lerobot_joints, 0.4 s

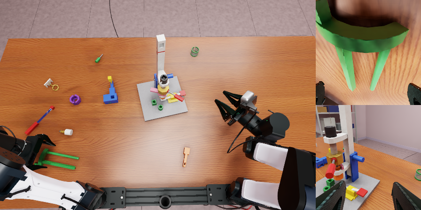R joints -18 89 15 72 -62 0, 326 -206 190, 73 68 0, 68 -73 -1, 46. L joints 57 118 76 -75 6 -24, 155 458 48, -14 -43 -89, 99 -15 -8, 83. Camera 58 35 795, 37 -1 -93, -2 -100 1
{"right_j1.pos": -18.2, "right_j2.pos": 88.7, "right_j3.pos": 15.1, "right_j4.pos": 72.2, "right_j5.pos": -61.7, "right_j6.pos": 0.1, "right_grip.pos": 51, "left_j1.pos": 57.5, "left_j2.pos": 117.8, "left_j3.pos": 76.0, "left_j4.pos": -74.6, "left_j5.pos": 6.2, "left_j6.pos": -23.8, "left_grip.pos": 91}

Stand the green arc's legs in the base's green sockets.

{"right_j1.pos": -18.2, "right_j2.pos": 88.7, "right_j3.pos": 15.1, "right_j4.pos": 72.2, "right_j5.pos": -61.7, "right_j6.pos": 0.1, "right_grip.pos": 51, "left_j1.pos": 56.7, "left_j2.pos": 120.0, "left_j3.pos": 70.8, "left_j4.pos": -69.1, "left_j5.pos": 3.9, "left_j6.pos": -23.3, "left_grip.pos": 92}
